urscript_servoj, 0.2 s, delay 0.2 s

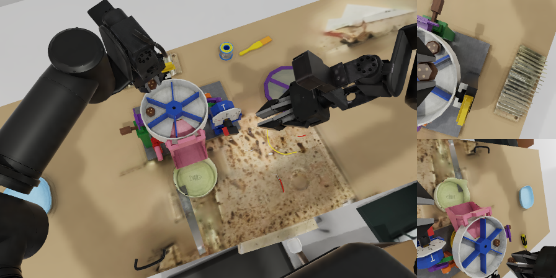R joints 47 -93 -42 -136 -66 32 27, 356 -171 281, 24 68 -69, 95 -31 2, 17. L joints -83 17 -82 -64 158 26 80, 566 23 232, 17 -6 -98, 28 -95 11, 24. Camera 167 39 822, 33 -14 -93, -38 -92 0
servoj([0.8119, -1.6212, -0.7343, -2.3765, -1.1543, 0.5556, 0.4646]) # right
rq_move(214) # right
servoj([-1.4557, 0.2988, -1.4292, -1.1211, 2.7599, 0.4550, 1.3902]) # left
rq_move(199) # left

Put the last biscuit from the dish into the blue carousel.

rq_move(212) # right
servoj([-1.4652, 0.2356, -1.4916, -1.0349, 2.7684, 0.4537, 1.3386]) # left
rq_move(255) # left
